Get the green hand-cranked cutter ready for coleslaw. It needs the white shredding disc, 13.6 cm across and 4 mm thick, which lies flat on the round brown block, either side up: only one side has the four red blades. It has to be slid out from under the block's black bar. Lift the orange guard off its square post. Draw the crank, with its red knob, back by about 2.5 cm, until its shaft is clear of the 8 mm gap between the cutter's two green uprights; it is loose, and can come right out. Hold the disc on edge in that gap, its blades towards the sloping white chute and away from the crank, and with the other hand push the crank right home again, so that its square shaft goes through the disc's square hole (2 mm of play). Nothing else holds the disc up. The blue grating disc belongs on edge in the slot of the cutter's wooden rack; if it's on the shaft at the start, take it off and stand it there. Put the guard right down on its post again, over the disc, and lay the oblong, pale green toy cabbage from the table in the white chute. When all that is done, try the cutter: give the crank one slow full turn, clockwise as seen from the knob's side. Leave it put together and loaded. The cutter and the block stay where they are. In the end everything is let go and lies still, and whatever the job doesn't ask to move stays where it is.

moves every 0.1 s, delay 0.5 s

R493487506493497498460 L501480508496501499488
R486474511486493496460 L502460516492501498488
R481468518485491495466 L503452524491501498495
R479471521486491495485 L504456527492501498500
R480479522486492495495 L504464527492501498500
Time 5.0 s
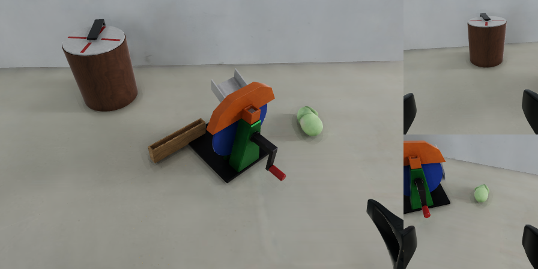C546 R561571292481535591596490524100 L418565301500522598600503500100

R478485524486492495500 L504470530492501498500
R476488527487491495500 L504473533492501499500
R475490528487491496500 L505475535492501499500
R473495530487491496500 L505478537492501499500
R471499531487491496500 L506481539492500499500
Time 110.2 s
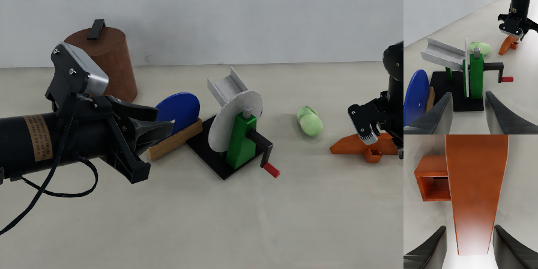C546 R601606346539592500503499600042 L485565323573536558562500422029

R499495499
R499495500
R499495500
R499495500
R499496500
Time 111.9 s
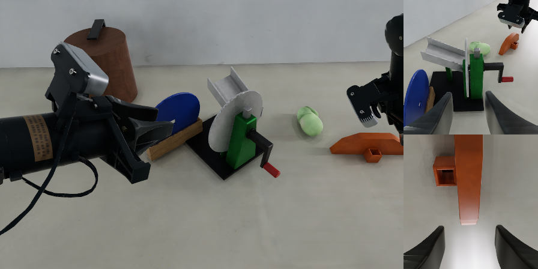C546 R596595346538593501506497600048 L485565323573536558562500422029

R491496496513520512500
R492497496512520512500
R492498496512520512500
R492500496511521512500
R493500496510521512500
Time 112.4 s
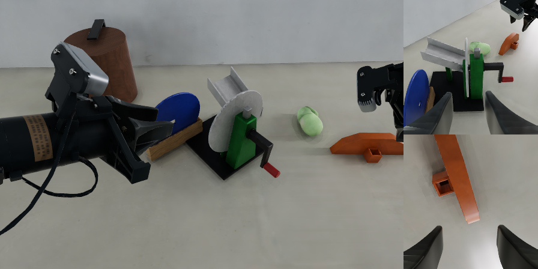C546 R593590343527596510531481593050 L485565323573536558562500422029

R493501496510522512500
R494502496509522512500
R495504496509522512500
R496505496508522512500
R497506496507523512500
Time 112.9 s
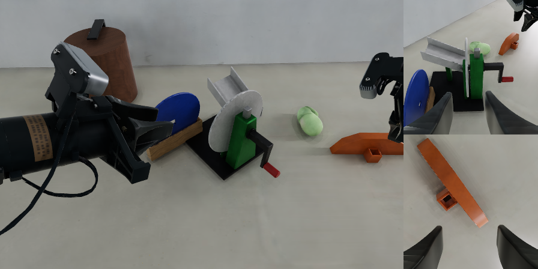C546 R590588341516597519558475577050 L485565323573536558562500422029

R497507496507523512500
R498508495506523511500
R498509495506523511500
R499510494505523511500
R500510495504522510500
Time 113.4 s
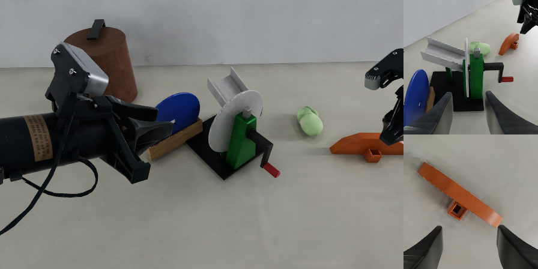C546 R588589338507596526582480554050 L485565323573536558562500422029

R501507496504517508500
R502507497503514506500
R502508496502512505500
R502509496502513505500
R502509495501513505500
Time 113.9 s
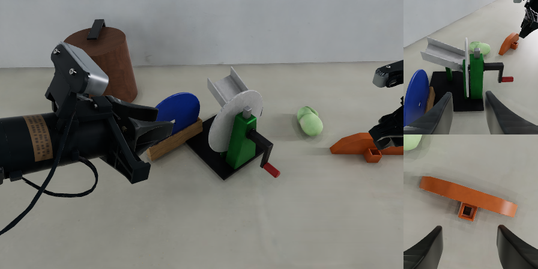C546 R586592335501595530596491526050 L485565323573536558562500422029

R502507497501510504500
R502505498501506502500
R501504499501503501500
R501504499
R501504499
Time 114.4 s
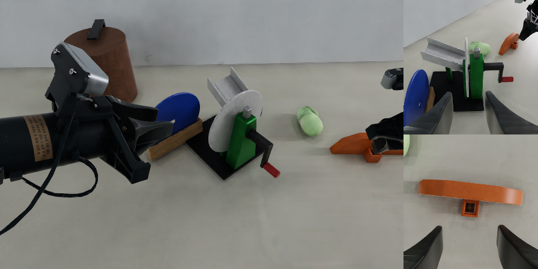C546 R586595333499595532600499508050 L485565323573536558562500422029

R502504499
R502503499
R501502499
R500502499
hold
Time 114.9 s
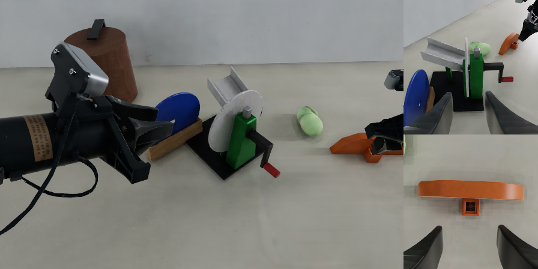C546 R586595333498594533600501502050 L485565323573536558562500422029

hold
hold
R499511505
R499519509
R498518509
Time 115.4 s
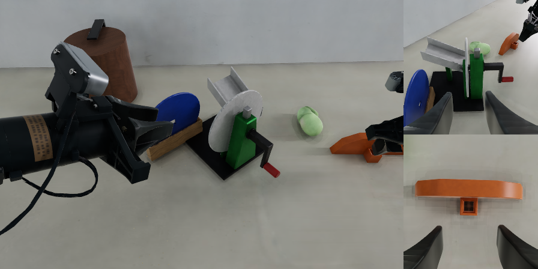C546 R586596332499594534600501501050 L485565323573536558562500422029

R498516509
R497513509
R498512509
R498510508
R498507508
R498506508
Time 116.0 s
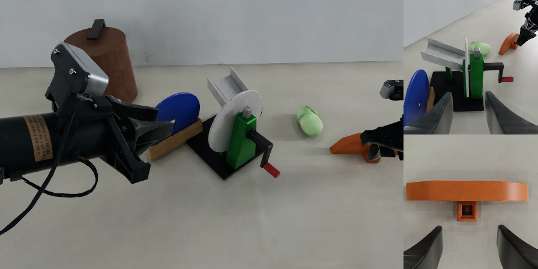C546 R587602334499594533600502499050 L485565323573536558562500422029

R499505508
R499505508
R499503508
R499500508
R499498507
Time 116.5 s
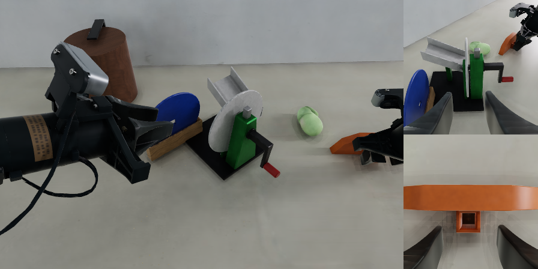C546 R586607335499595532600502499050 L485565323573536558562500422029

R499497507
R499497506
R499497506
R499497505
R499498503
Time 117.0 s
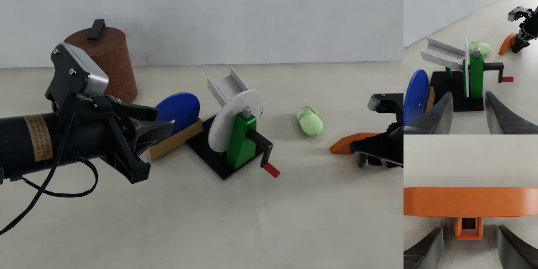C546 R586610336498595532600502499050 L485565323573536558562500422029

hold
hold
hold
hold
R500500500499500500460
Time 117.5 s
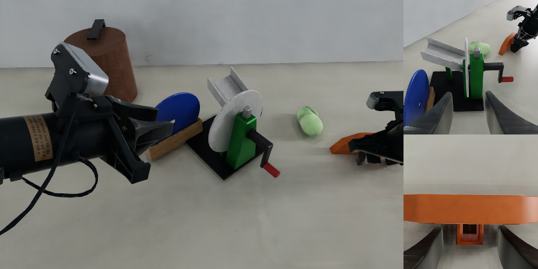C546 R586610337499594533600502500050 L485565323573536558562500422029

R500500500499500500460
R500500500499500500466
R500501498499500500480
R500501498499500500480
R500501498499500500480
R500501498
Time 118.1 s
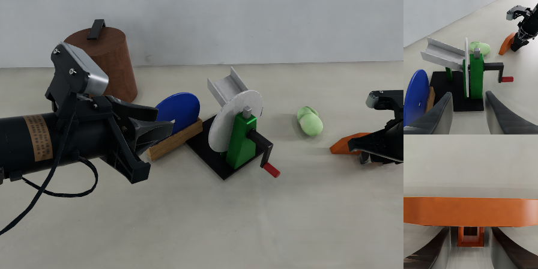C546 R586609338499594534600501500029 L485565323573536558562500422029

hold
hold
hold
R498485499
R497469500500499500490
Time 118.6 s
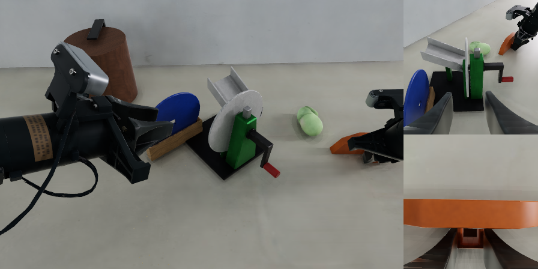C546 R586609338499594534600501500022 L485565323573536558562500422029

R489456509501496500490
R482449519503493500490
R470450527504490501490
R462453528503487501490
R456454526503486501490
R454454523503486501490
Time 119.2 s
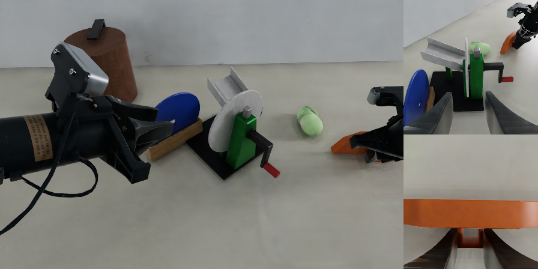C546 R585605337498595531600502501022 L485565323573536558562500422029

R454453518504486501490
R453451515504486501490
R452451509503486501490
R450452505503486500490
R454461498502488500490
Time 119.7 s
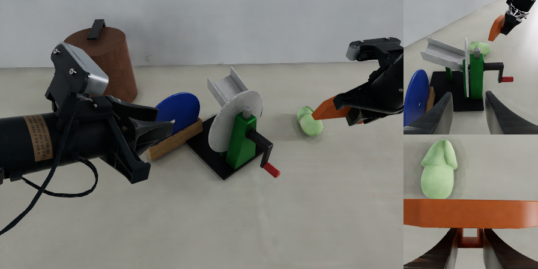C546 R572588347491595531598503519022 L485565323573536558562500422029

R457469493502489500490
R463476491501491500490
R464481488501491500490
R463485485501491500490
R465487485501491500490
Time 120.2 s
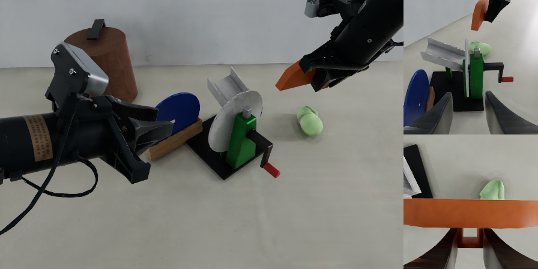C546 R552571352484594530592503540022 L485565323573536558562500422029

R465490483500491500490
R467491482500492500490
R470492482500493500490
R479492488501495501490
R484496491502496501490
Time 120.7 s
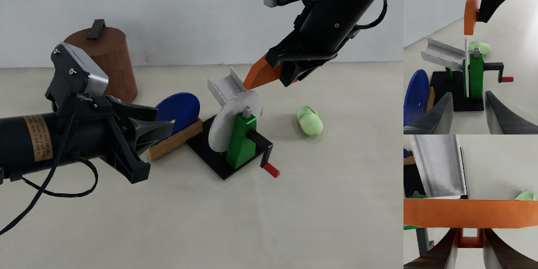C546 R536566347482595525585502553022 L485565323573536558562500422029

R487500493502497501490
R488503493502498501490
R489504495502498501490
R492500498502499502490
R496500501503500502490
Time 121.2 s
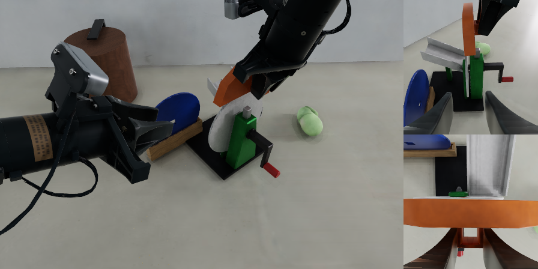C546 R524566339481596520578502563022 L485565323573536558562500422029

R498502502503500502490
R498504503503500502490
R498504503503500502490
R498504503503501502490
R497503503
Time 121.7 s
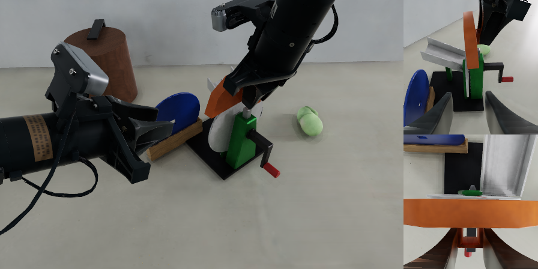C546 R520568336481597518575502566022 L485565323573536558562500422029

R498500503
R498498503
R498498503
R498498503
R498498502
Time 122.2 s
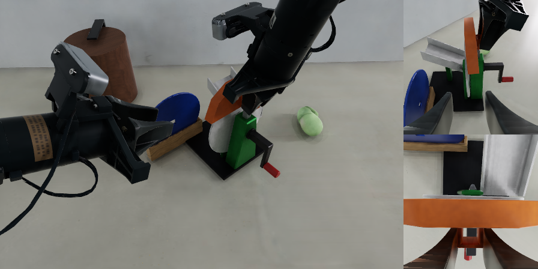C546 R521571336481596519576502565022 L485565323573536558562500422029

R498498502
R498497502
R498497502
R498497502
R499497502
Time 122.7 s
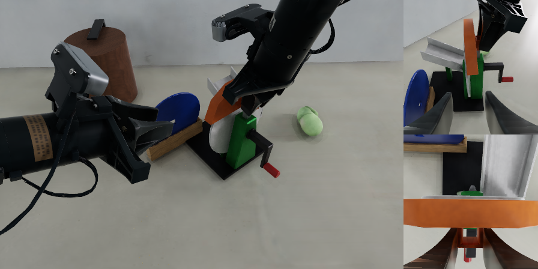C546 R521572336481596519576502565022 L485565323573536558562500422029

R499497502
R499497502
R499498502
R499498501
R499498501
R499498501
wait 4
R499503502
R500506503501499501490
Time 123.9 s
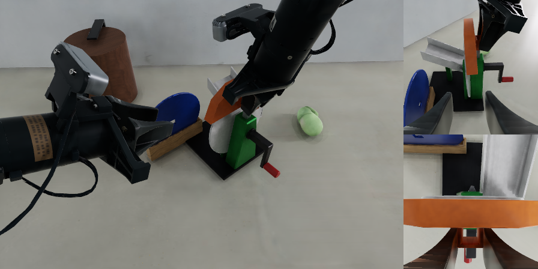C546 R520571337481596520576502565022 L485565323573536558562500422029

R500511503
R499514503
R498513502
R497513503
R497515503
R497518503
R497520504
R497521504
R497520504
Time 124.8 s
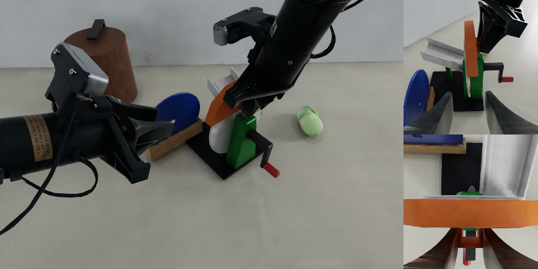C546 R521573337480596522576501565022 L485565323573536558562500422029

R498520505
R498520504
R497520505
R497520504
R498520505
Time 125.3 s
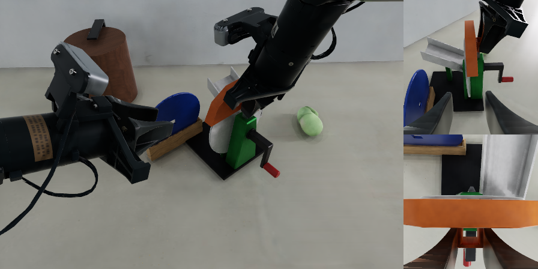C546 R521573336479595523576501565022 L485565323573536558562500422029

R498520505
R497520504
R498513504
R500505505
R500498505
R500492505
R500493504
R500495504
R499497504
R499498504
R499498504
R499499503
R499500503
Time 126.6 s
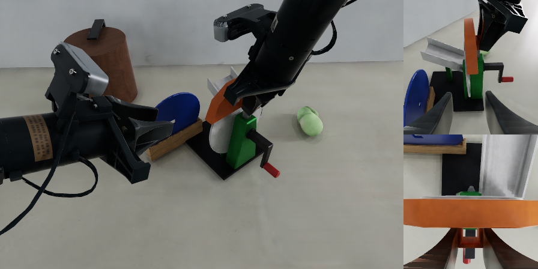C546 R521572337480596521576502565022 L485565323573536558562500422029

R499500503
R499500503
R498503503
R498507504
R498511504
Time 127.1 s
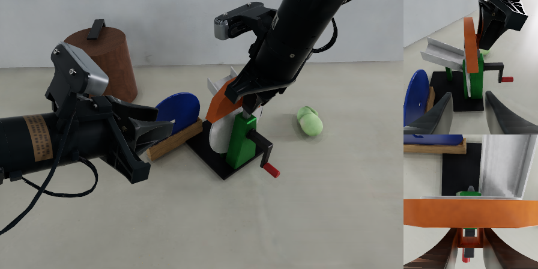C546 R521571337480596520575502566022 L485565323573536558562500422029

R498514504
R497515504
R497516505
R496516505
R495517505
R494519506
R495520506
R495520506
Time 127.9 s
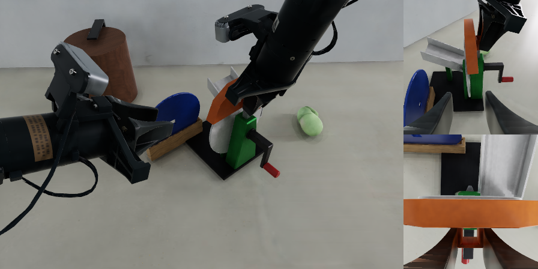C546 R521572337480596520575502566022 L485565323573536558562500422029

R495520506
R495520506
R495520506
R495520506
R495520506
R495519506
R495519506
R496512507
R497504507
R498498507
R498491506
R497492506
R497494506
R497495506503500502490
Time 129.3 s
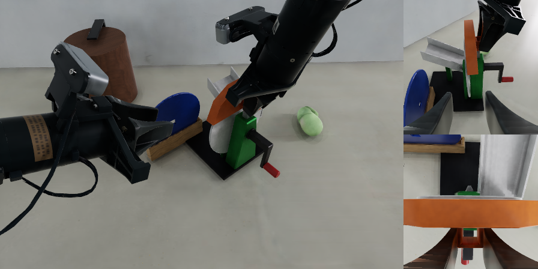C546 R521573337480596520576502565022 L485565323573536558562500422029

R497496506503500502490
R497495506503501502490
R496496506503501502490
R496496506503501502490
R496495506503501502490
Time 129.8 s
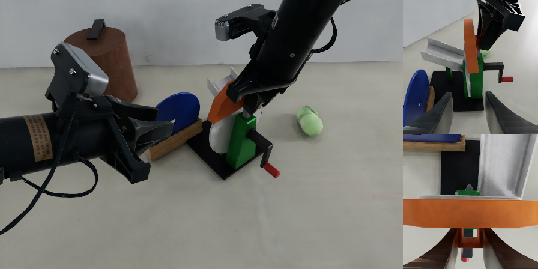C546 R522572337481596518575503566022 L485565323573536558562500422029

R494494507504501502490
R492493508506501503490
R492497508506501503490
R493501509506502503490
R493505509506501503490
R493508509505501503490
R493508509505501503490
R493509509504501502490
R493511508504500502490
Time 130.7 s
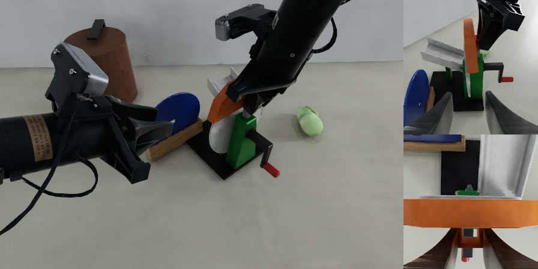C546 R522572337480596518576503565022 L485565323573536558562500422029

R492514508504500502490
R492516509504500502490
R492516509503500502490
R492515509503500502490
R492515508503500502490
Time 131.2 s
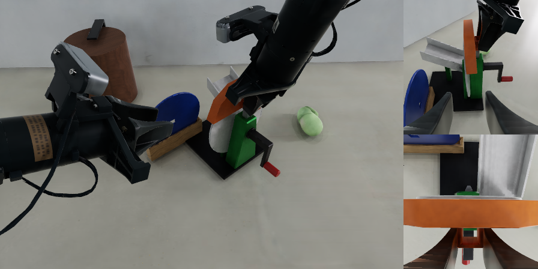C546 R522573338480596520576502565022 L485565323573536558562500422029

R493515507
R493515507
R493515507
R493515506
R493515506
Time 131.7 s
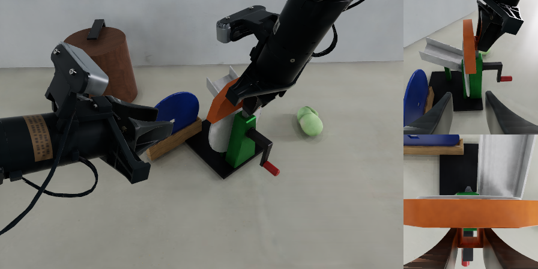C546 R521573338479595522576502565022 L485565323573536558562500422029

R493515506
R494508506
R495500506
R496493506
R497487506
R497488506
R496490505502501502490
R496493505503501502490
R495494505503501502490
R495494505503501502490
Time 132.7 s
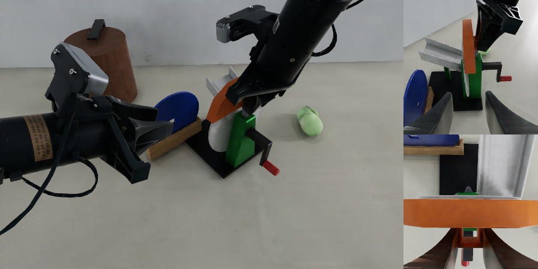C546 R521573338479595521576502565022 L485565323573536558562500422029

R496494505503501502490
R496494505503501502490
R496494505503501502490
R496487503505500503490
R496480502507499504490
R492477505506499504490
R489479509505500504490
R491487505502501502490
R498501495497500499490
R502510490494500498490
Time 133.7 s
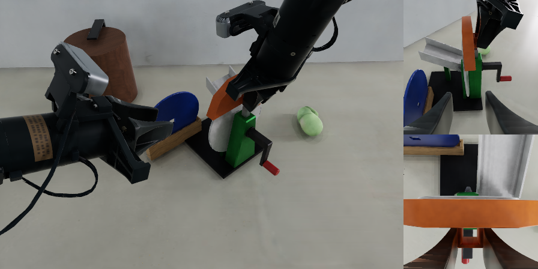C546 R521571338479595521575502566022 L485565323573536558562500422029

R504512489494501497490
R504512488494501497490
R504511488494501497490
R505511489494501497490
R505509491495500498490
